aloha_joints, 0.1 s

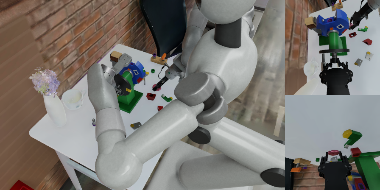R joints 76 46 -130 -126 -63 25 66, 309 -172 18, 49 -6 -87, 12 99 0, 49. L joints -53 49 64 -108 -14 38 -52, 416 71 156, 22 -52 -83, -97 -1 -25, 22. Camera -76 710 983, 32 -60 -73, -88 -47 0
[-0.932, 0.864, 1.116, -1.882, -0.245, 0.659, -0.901, 0.31, 1.325, 0.805, -2.269, -2.196, -1.103, 0.437, 1.153, 0.69]

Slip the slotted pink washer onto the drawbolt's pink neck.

[-0.931, 0.861, 1.113, -1.880, -0.248, 0.655, -0.900, 0.00, 1.325, 0.805, -2.269, -2.196, -1.103, 0.437, 1.154, 0.09]
